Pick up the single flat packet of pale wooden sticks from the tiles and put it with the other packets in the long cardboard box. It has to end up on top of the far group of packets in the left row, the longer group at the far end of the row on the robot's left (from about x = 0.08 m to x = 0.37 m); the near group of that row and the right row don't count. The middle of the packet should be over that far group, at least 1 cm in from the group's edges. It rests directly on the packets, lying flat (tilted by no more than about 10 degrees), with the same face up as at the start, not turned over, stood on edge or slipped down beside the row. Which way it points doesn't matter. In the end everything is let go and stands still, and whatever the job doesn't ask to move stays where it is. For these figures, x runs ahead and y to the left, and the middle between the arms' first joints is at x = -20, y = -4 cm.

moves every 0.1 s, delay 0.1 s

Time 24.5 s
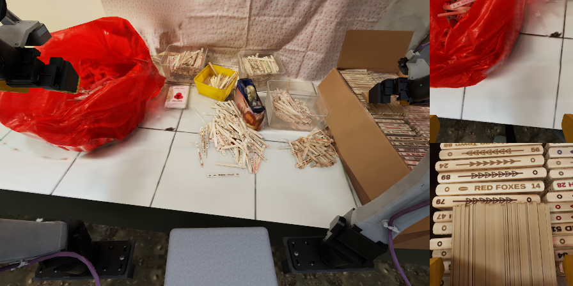C551 R637586364502582557600500496093 L417563332502589545600499499093

R494451476503497502500
R492460475502496503500
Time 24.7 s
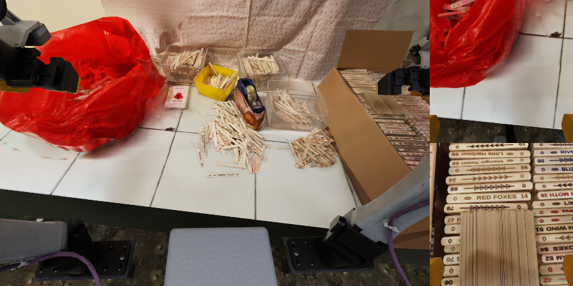C551 R638578362503582558600499495093 L417563332502589545600499499093

R490471483503496503500
R489475490505495502500
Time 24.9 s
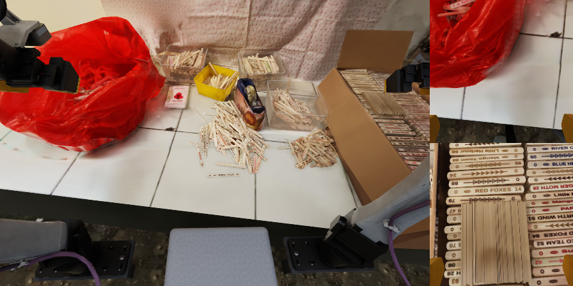C551 R638575359503583556600500494093 L417563332502589545600499499093

R490478496506495502500
R492478498507495501500
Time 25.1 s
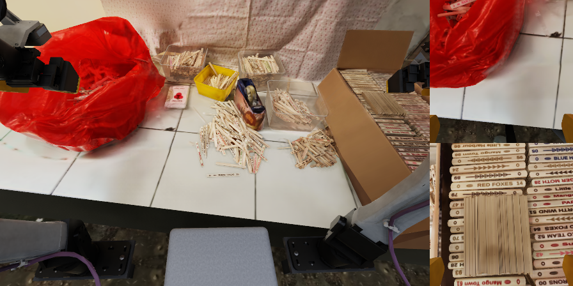C551 R638575358502584555600501495093 L417563332502589545600499499093

R493477499508496501500
R493477500508496500500
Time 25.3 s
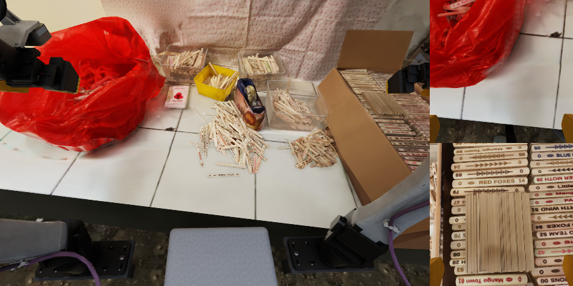C551 R637575357502584554600501495093 L417563332502589545600499499093

R494477500509496500500
R494477500509496500500
R494477501509496500500
R494477500509496500500
R494477500509496500500
R494477500509496500500
R494477500509496500500
R494477500509496500500
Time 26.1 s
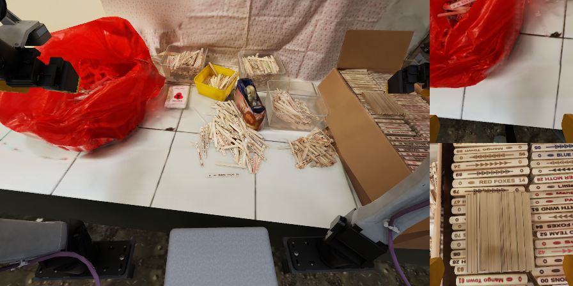C551 R637575357501584554600501495093 L417563332502589545600499499093

R494478501508496500500
R493479501507497500500
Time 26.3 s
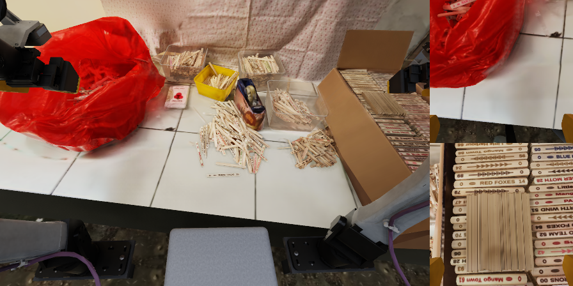C551 R637574357500583555600502496093 L417563332502589545600499499093

R495484502505498500500
R496489501503498500500
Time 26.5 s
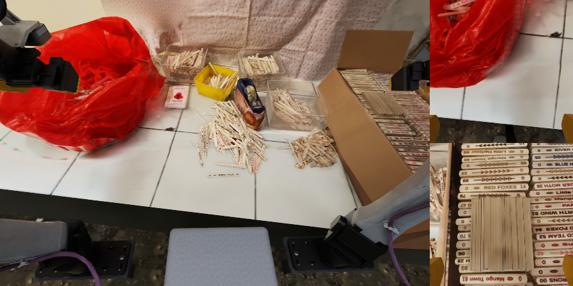C551 R637572357500582558600502497093 L417563332502589545600499499093

R497492501
R497493501
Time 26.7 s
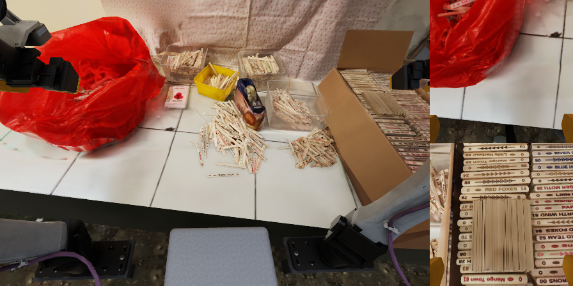C551 R637571357500581558600502498093 L417563332502589545600499499093

R497494500
R497494500
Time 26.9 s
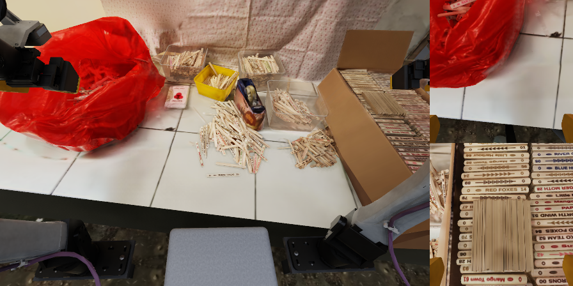C551 R637571357500581558600502498093 L417563332502589545600499499093

R497494500
R497494500
R497494500
R497494500
R498494500
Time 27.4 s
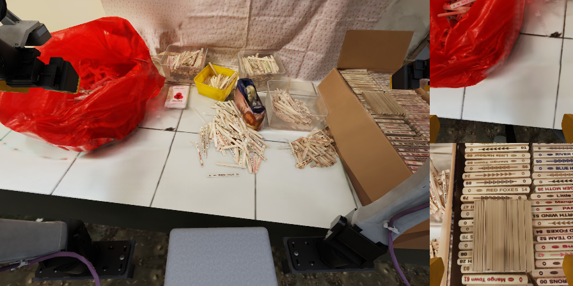C551 R636571357499581559600502498093 L417563332502589545600499499093

R498494500
R498495500
R499496500
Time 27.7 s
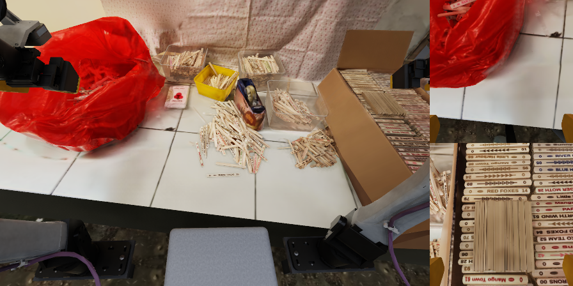C551 R636570357499581559600502499093 L417563332502589545600499499093

R499496500
R499496500
R499497500
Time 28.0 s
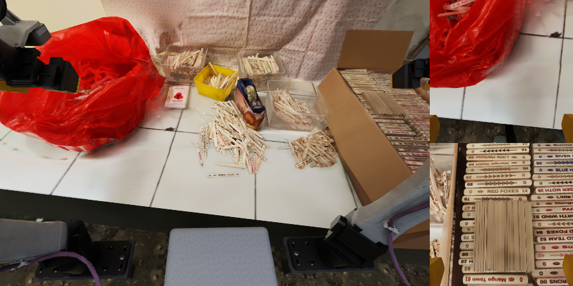C551 R636570357499581559600502499093 L417563332502589545600499499093

R499497500
R499498500
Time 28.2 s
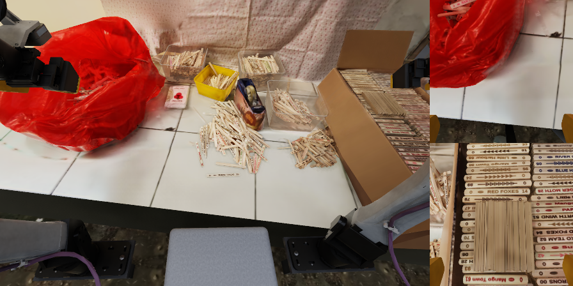C551 R636570357499581559600502499093 L417563332502589545600499499093

R499498500
R499498500
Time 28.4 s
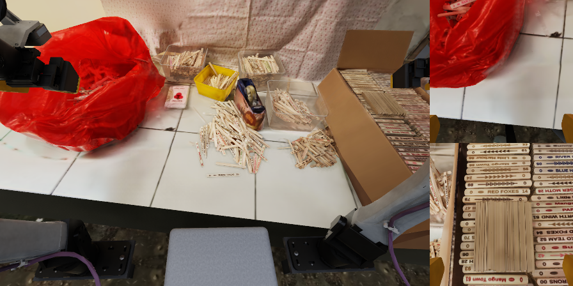C551 R636570357499581559600502499093 L417563332502589545600499499093

R499498500
R499498500
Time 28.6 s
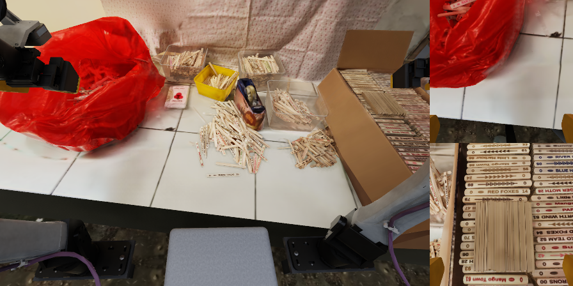C551 R636570357499581559600502499093 L417563332502589545600499499093

R499498500
R499498500
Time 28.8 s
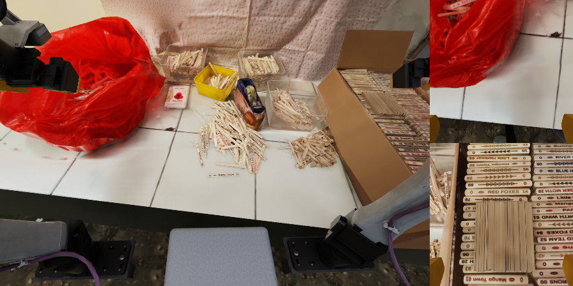C551 R636570357499581559600502499093 L417563332502589545600499499093

done
